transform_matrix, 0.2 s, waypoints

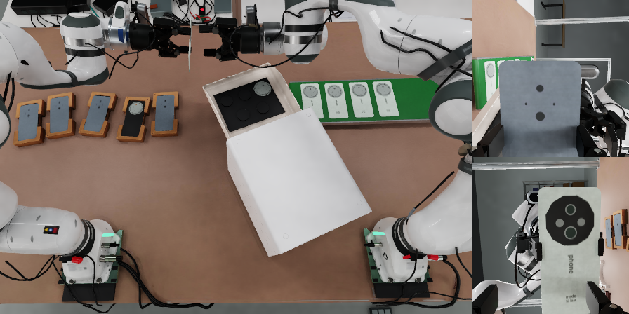R 526 112 399, -1 100 0, 0 0 -100, 89. L 559 154 365, 1 -99 -15, 0 -15 99, 73. Camera -76 3 1047, 35 2 -94, -1 -100 -2
right matrix: 1.000 0.001 -0.014 0.526 0.014 0.003 1.000 0.112 0.001 -1.000 0.003 0.399; gripper: 0.089
left matrix: 1.000 -0.004 0.009 0.559 0.009 -0.148 -0.989 0.154 0.005 0.989 -0.148 0.365; gripper: 0.073

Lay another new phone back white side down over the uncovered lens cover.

right matrix: 1.000 -0.003 -0.014 0.525 0.014 0.003 1.000 0.112 -0.003 -1.000 0.003 0.399
left matrix: 1.000 -0.014 -0.006 0.536 -0.012 -0.448 -0.894 0.229 0.009 0.894 -0.448 0.305; gripper: 0.062
